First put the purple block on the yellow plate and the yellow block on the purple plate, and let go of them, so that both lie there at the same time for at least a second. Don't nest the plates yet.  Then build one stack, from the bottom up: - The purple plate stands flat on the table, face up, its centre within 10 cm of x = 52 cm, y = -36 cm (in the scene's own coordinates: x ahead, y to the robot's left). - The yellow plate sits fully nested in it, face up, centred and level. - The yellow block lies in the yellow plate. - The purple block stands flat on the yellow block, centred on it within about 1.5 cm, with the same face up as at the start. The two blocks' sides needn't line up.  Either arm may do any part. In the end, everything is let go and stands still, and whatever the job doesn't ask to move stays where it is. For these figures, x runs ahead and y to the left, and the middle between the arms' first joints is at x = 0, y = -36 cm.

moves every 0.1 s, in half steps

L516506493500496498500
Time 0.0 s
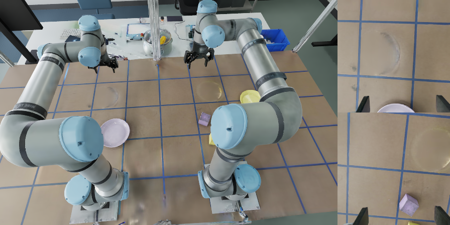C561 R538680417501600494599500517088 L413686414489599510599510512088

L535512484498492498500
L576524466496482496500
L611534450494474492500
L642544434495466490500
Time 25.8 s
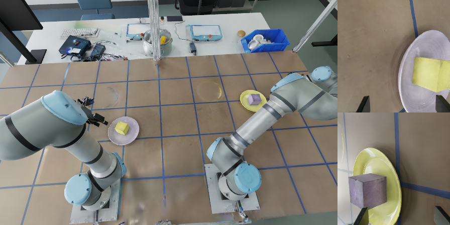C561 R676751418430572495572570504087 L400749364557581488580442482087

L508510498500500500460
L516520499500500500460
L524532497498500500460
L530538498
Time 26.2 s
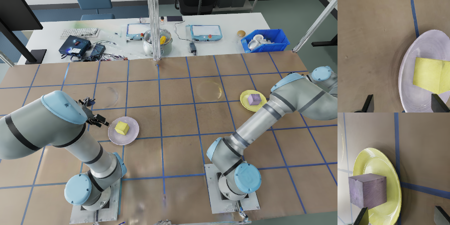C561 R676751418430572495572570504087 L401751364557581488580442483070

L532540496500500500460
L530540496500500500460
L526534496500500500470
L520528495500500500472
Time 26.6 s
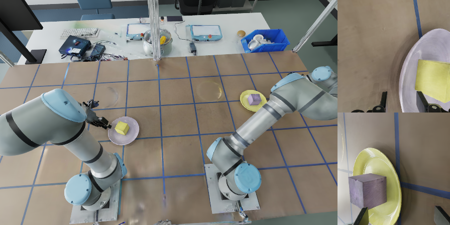C561 R676751418430572495572570504087 L405755363557581487580442483036

L516520497500500500477
L512516499500500500489
L508510498
L504506500
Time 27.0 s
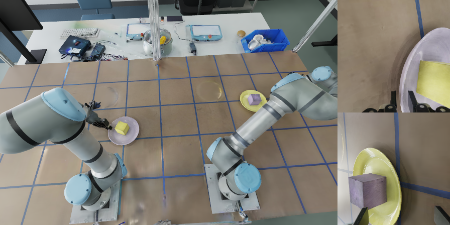C561 R676751418430572495572570504087 L406758363557581487580442483019

hold
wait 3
L504500502
L508500502
L508500502
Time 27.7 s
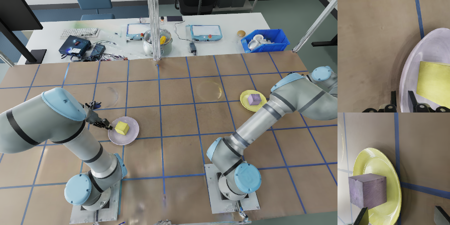C561 R676751418430572495572570504087 L407758363557581487580442483019

L508500502
L506500502
hold
hold
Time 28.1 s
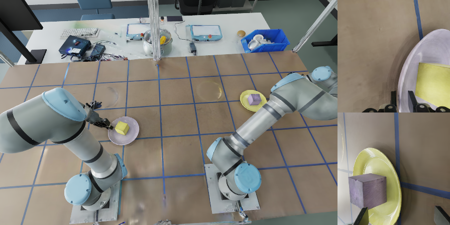C561 R676751418430572495572570504087 L408758363557581487580442483019

hold
hold
hold
L500498500500498498481
L498498500500498498481
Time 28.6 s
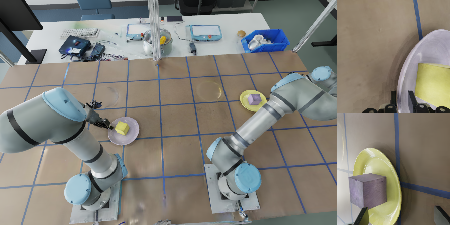C561 R676751418430572495572570504087 L408758363557581488579442483019

L498498500500498498481
hold
L502486500500500500490
L506472502500500500495
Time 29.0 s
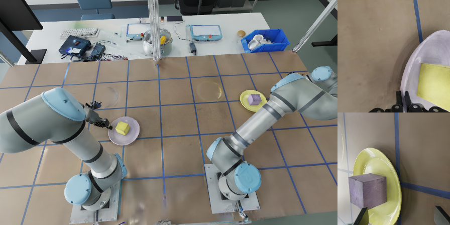C561 R676751418430572495572570504087 L408757363558581488579441483005

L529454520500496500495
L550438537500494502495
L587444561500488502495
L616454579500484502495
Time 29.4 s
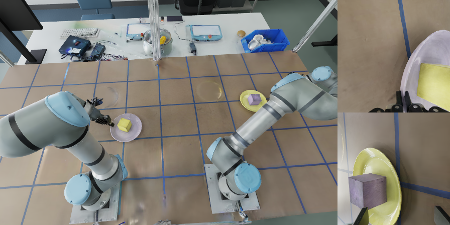C561 R676751418430572495572570504087 L413752367558581489580441486005

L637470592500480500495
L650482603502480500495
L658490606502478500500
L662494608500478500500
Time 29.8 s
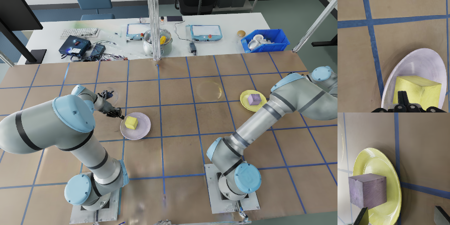C561 R676751418430572495572570504087 L430749379558581494581442493000

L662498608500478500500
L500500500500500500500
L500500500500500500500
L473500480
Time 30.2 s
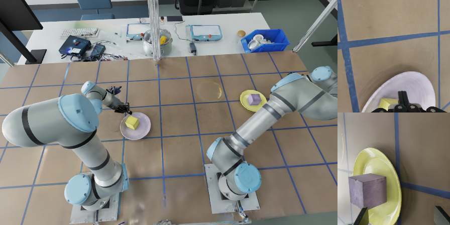C561 R676751418430572495572570504087 L439749385558581497581442496000

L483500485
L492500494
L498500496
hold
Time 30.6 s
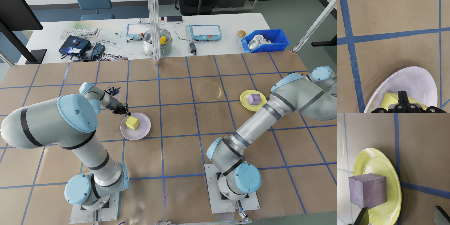C561 R676751418430572495572570504087 L437749384558581496581442496000

hold
hold
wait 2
L500482502500500500540
L500464502500500500540
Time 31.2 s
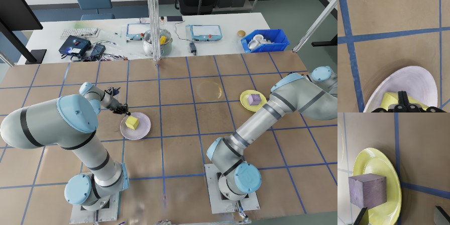C561 R676751418430572495572570504087 L437748384558581496581442496000

L496430494502504504540
L495400486504510508540
L487404457509526521540
L478416431514540531540
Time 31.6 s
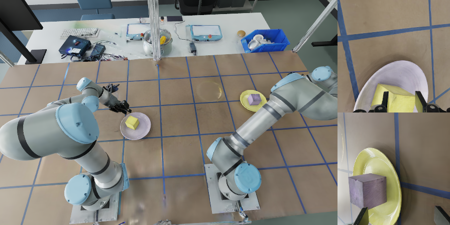C561 R676751418430572495572570504087 L437739382555583495583445491039

L470446404520554541540
L463470386523564549540
L459490373527572556540
L458502369527576558530
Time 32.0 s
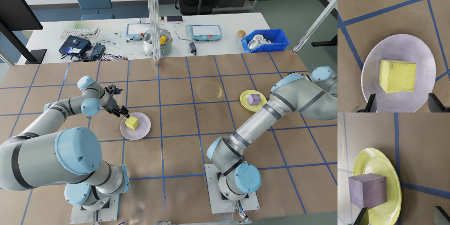C561 R676751418430572495572570504087 L433734369536593492586464465076

L456514369529576558515
L456526371527576558508
L462554390523564549500
L467578408519554543500
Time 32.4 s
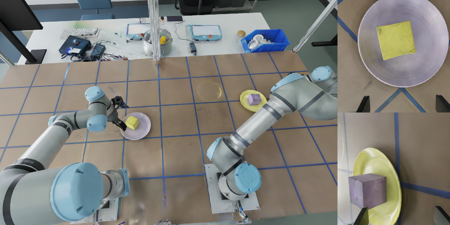C561 R676751418430572495572570504087 L428737354511599496577489437087

L478582437514536529500
L484580459509524519500
L491564475505514510500
L497550486502508506500
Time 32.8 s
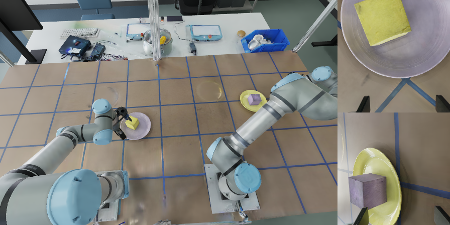C561 R676751418430572495572570504087 L426746348501600500569499428087

L498534494
L500524496
L500514498
L500510498
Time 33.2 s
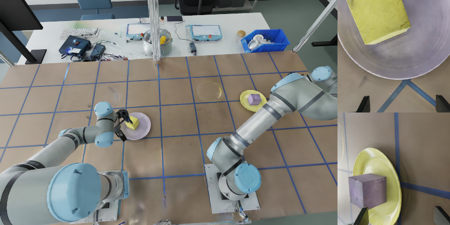C561 R676751418430572495572570504087 L426750347500600500568500427087

L500506500
hold
hold
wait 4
L500516500
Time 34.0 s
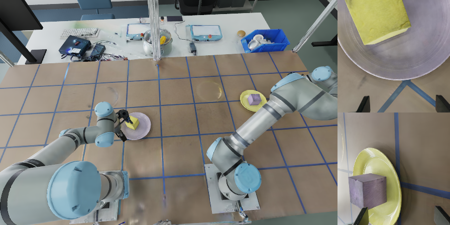C561 R676751418430572495572570504087 L426750347500600500568500427087

L500532502
L500554504
L500572504
L507568512
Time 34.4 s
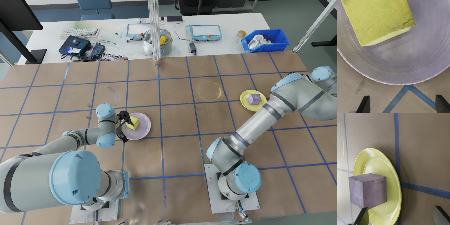C561 R676751418430572495572570504087 L426756348500600500568500427087

L515560517
L528542528
L538526534
L553514551
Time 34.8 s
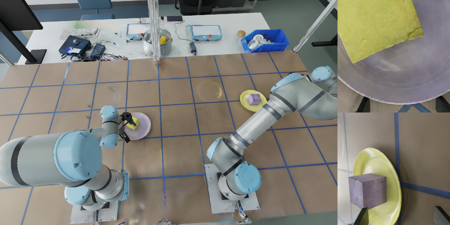C561 R676751418430572495572570504087 L428762350500600500568500427087

L564506562
L576502571
L582500577
L586500577
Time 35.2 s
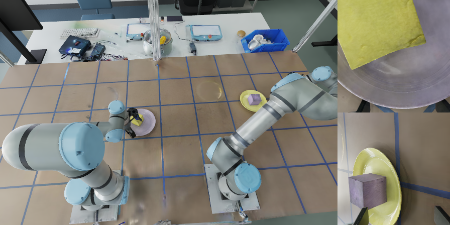C561 R676751418430572495572570504087 L437762358500600500568500427087

L587500579
L587500579
L589500579
L589500579
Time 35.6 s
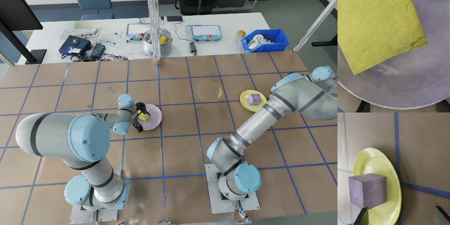C561 R676751418430572495572570504087 L447762368500600500568500427087

L589500581
L589500581
L587500581
L580498573
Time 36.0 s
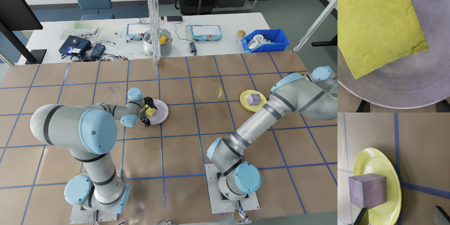C561 R676751418430572495572570504087 L458762378500600500568500427087

L570498564
L555498549
L542500537
L529500526
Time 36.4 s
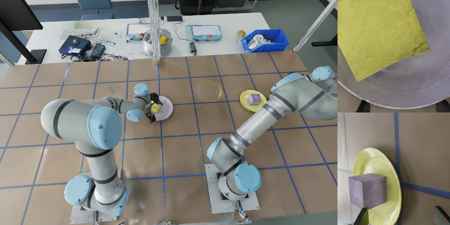C561 R676751418430572495572570504087 L465762384500600500568500427087

L519500517
L510498509
L502496502
hold
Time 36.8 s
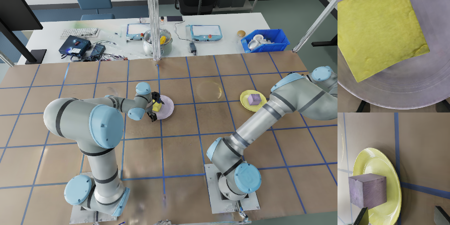C561 R676751418430572495572570504087 L466762385500600500568500427087

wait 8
L500484500
L500466500
L500424500
L502384502
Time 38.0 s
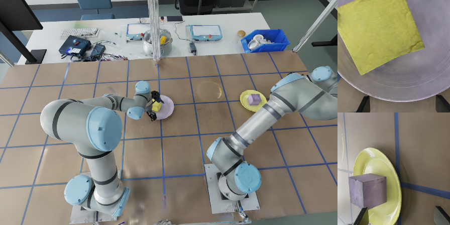C561 R676751418430572495572570504087 L466758385500600499568500427087

L507358512500494498500
L513342523500488498500
L529366550500470498500
L544392573500454500500
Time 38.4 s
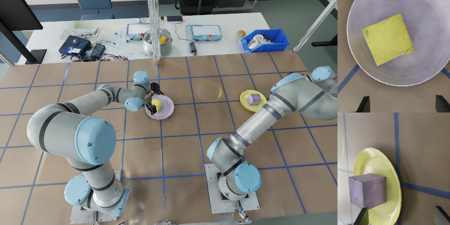C561 R676751418430572495572570504087 L467741388500600499572500431087

L553432589500444500500
L556466596500438500500
L549488583500446500500
L542500569500456500500
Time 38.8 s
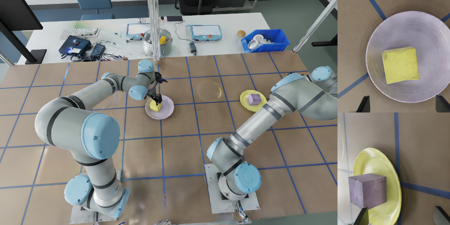C561 R676751418430572495572570504087 L473735399500600500586500450087

L531504550500468500500
L522504535500478500500
L515504525500486500500
L511502517500490500500
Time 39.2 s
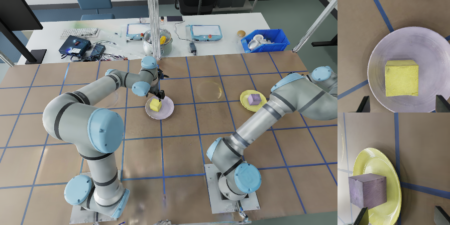C561 R676751418430572495572570504087 L476735403500600500591500459087

L507502510500494500500
L506502506
L504502504
hold
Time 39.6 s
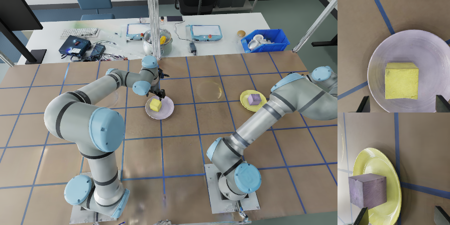C561 R676751418430572495572570504087 L477735404500600500592500461087

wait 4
L502520498
L504542496
L506572496500498500500
L506596494
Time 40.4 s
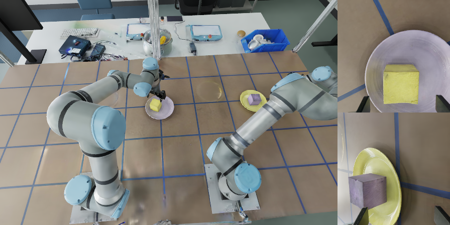C561 R676751418430572495572570504087 L478740405500600500592500461087

L504600496
L502598496
L502578498
L500560498
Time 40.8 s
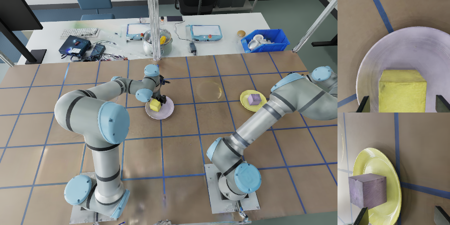C561 R676751418430572495572570504087 L478751404500600500593500462087

L500540498
L500528498
L500516498
L500510498
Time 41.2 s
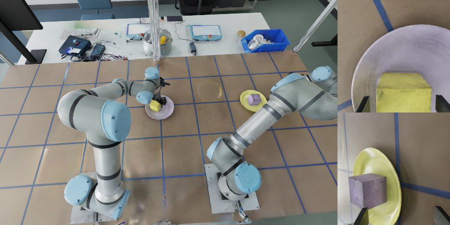C561 R676751418430572495572570504087 L478755404500600500593500462087

L498506498
L498504498
hold
hold
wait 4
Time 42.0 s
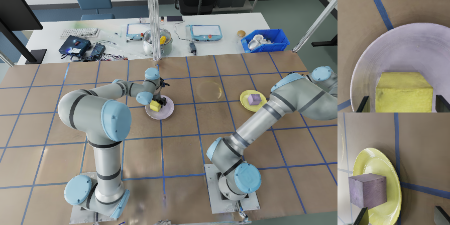C561 R676751418430572495572570504087 L478756404500600499593500462087

L500498502500500500460
L500498502500500500460
L500498502500500500460
hold
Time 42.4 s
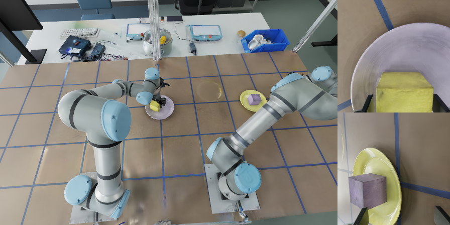C561 R676751418430572495572570504087 L478756404500600499593500462070

L502498500500500500460
L502498500500500500460
L500478498500500500460
L498458496502498500460
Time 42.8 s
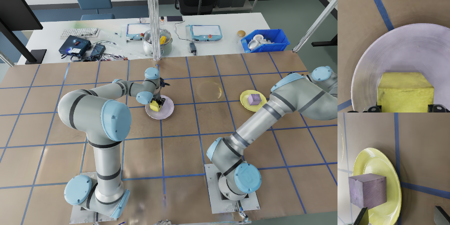C561 R676751418430572495572570504087 L478755404500600499593500462051

L481426475502490500460
L465400456502482500490
L435410420500470500490
L410426391500460500490
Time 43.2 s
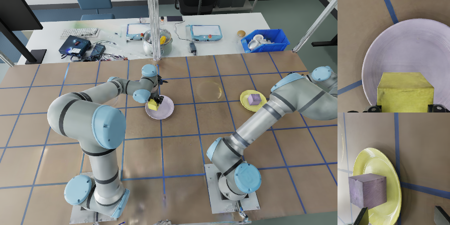C561 R676751418430572495572570504087 L474745399500600500595500468051

L392454367500452500490
L382476353500446500490
L384498355500446500490
L388512359500448500490
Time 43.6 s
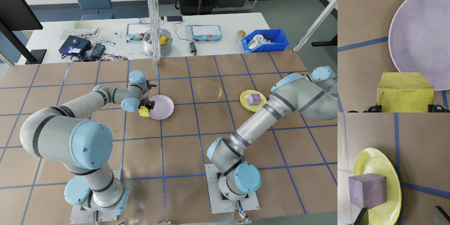C561 R676751418430572495572570504087 L461741383500600500599500489051

L409522384500458500490
L429528410500468500490
L454530439500478500490
L470528462500486500490
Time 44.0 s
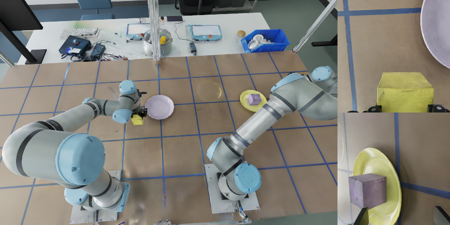C561 R676751418430572495572570504087 L451743371500600500600500504051

L483522477500492500490
L491516487
L496510494
L498506496
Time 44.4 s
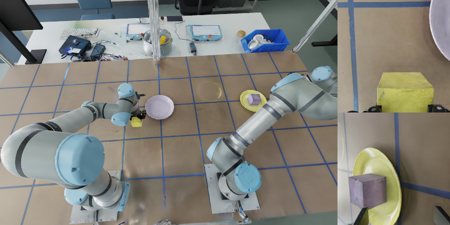C561 R676751418430572495572570504087 L450745370500600500600500506051

L498504498
L498504498
L500504498
hold
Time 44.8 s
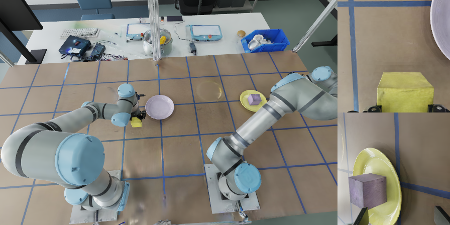C561 R676751418430572495572570504087 L450746369500600500600500506051

hold
hold
hold
R492512500500500500460 L500516498
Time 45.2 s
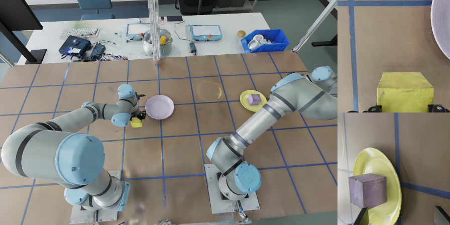C561 R676751418430572495572570504087 L450746369500600500600500507051

R484522499500500500460 L500532498
R474532498500500500460 L500546498
R468538498 L500554498
R468536498500500500460 L500548498
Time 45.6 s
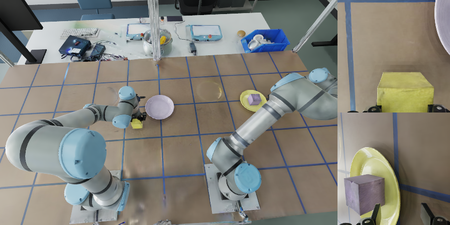C561 R673754417430572495571570504052 L450751369500600500600500507051

R468534498500500500460 L500540498
R472528498500500500467 L500528500
R476522499500500498467 L500520500
R482514499500500498480 L500512500
